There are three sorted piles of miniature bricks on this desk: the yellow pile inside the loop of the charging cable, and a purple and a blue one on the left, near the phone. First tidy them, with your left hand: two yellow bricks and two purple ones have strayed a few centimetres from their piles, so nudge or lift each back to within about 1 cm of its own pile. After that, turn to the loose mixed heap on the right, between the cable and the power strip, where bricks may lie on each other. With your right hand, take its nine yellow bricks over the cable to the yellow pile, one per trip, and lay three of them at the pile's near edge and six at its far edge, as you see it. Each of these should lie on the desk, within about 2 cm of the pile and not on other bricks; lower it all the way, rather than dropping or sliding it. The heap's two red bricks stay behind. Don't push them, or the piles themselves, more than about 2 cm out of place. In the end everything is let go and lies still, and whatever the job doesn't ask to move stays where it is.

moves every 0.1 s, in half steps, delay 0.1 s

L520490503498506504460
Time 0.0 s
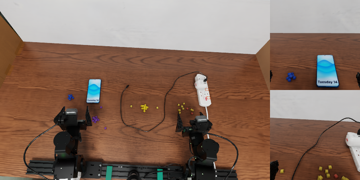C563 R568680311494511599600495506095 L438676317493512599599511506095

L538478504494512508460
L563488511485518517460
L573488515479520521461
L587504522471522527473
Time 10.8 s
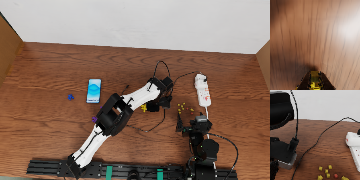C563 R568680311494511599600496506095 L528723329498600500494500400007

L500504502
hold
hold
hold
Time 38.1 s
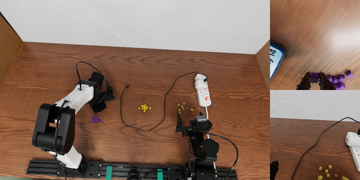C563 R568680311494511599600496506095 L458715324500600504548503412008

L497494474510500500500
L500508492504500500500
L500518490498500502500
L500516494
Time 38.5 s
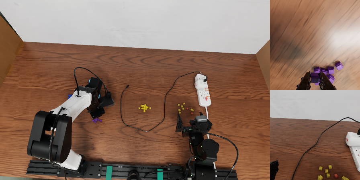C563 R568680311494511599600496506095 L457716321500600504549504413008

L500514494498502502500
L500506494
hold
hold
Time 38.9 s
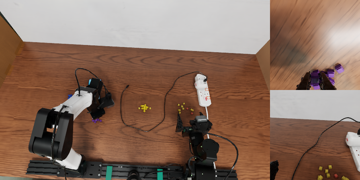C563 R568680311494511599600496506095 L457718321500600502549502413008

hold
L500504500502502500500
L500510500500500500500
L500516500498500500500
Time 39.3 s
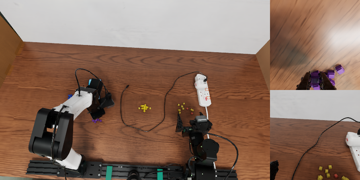C563 R568680311494511599600496506095 L457719321500600503549502413008

L500524498494500502500
L500524496494500502500
L500520498
L500512500
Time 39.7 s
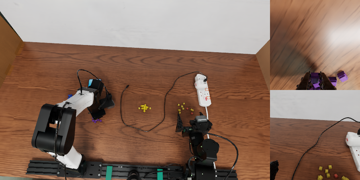C563 R568680311494511599600496506095 L457723321499600500549500413008

L500510498498500500500
L498508498
L500504498
hold
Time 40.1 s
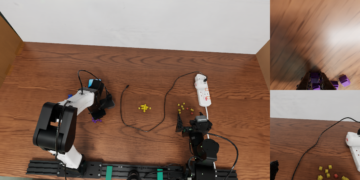C563 R568680311494511599600496506095 L457724321499600499549500413008

hold
hold
L502502500500502500510
L500502500500502500510
L500502500500500502507
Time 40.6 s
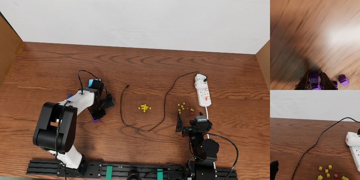C563 R568680311494511599600496506095 L457724320500600499549499413016

hold
hold
hold
R502494510490498496460 L500478508508500500500
R507488518478498495460 L503454516516500497500
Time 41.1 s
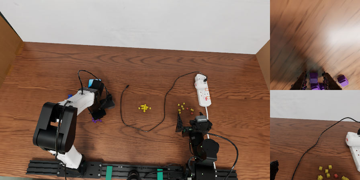C563 R568681311494513599600496506075 L457724320500600499549499413017

R510504534456494490460 L503444512518500497500
R514514543443492487461 L502436506518500497500
R516542551425490485472 L488398509516486497513
R519552557419488484491 L475362517516470495513
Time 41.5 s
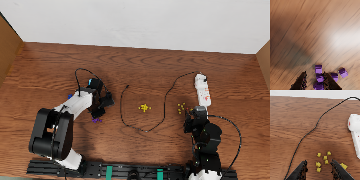C563 R570688317493550587599497510018 L456716320499600503550503413023

R521550565419486480500 L457368532520448495536
R525550569419486478500 L439394533522430495531
R527550567423486477500 L422438508510412496540
R525548567427486477500 L412456498506402494531
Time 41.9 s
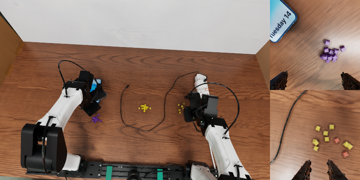C563 R572702324492589545598500517018 L447702322499600506574505433073

R523546559439486481500 L408470500504394494521
R521546555449488482500 L406480498502392496508
R516532537469490485500 L410482498502394496500
R509522528483492489500 L414482498502398496500
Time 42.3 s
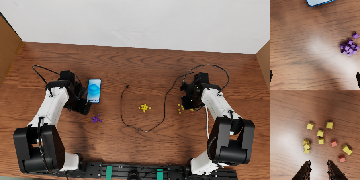C563 R575711332496599512598501522018 L431701321498600503598502483094

R504522502490494492500 L426484499504412496500
R501530488488494495500 L436484501506422498500
R499526486490494496500 L464500494502446496500
R499524488492494496500 L481514487498466496500
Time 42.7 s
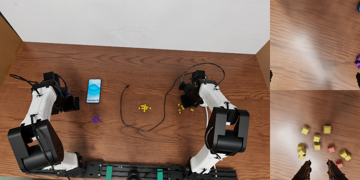C563 R576713331498600507597501523018 L420702319499600501597501524094

R498518490494496498500 L495518488496482496500
R498516490494496498500 L500520490494490496500
R498516490494496498500 L500512494496494496500
R498516490494496498500 L498504496
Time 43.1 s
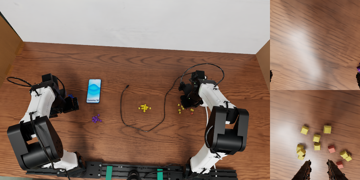C563 R576714331498600506597501523018 L419705318500600498595501530094

R498514490494496498500
R498512492496496498500 L498498496
R500508494
R502504496
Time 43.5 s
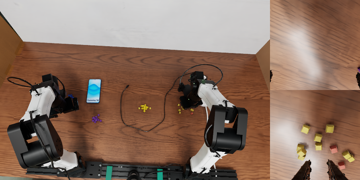C563 R575715330498600504597501524018 L419705318500600497595501531094

hold
hold
L502496500
L502496500
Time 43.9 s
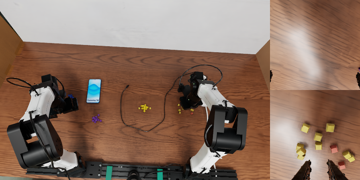C563 R576715330499600504597500525018 L419706318500600497595501532094

L502496500
L502496500
hold
R500510504498504500500
R498522506498506500500
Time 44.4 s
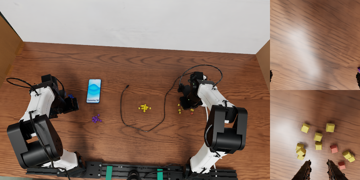C563 R576716330499600504597500525018 L419706318501600497595500532095

R498530506496506502500
R498530502494506502500
R498526500494506502500
R498520502496506500500
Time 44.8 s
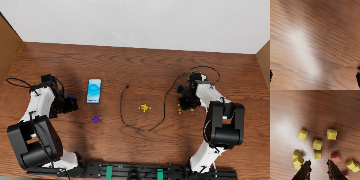C563 R576721330498600501597501525018 L419705318501600498595500532095

R498512502
R498508502
R498504502
hold
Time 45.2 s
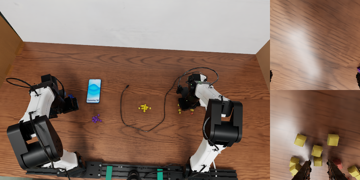C563 R576723331498600501597501524018 L419705318501600498595500532095

hold
hold
hold
hold
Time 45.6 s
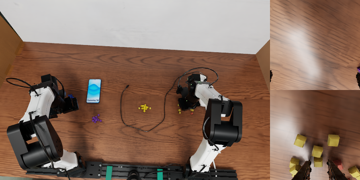C563 R576723331498600500597501523018 L419705318501600498595500532095

hold
hold
R500500500498500500488
R500500500498500500488
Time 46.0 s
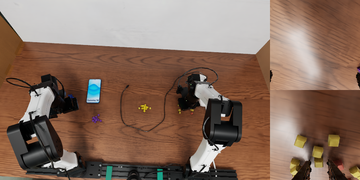C563 R576723331499600500598501522010 L419705318501600498595500532095

hold
hold
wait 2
R500474510508500502500
R501448516516500499500
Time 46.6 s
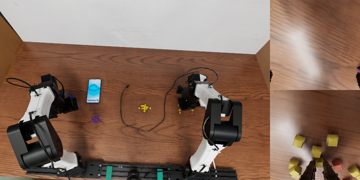C563 R576723331499600500598501522007 L419705318501600498595500532095

R501436512518498499500
R500426510518498499500
R477420521522496499500
R455422534524494501500
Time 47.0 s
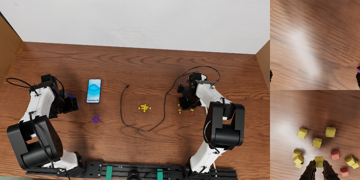C563 R575717330499600502597500522007 L419705318501600498595500532095

R421442520518490501500
R400460499510490502500
R376472496506488504500
R364478502506490504500
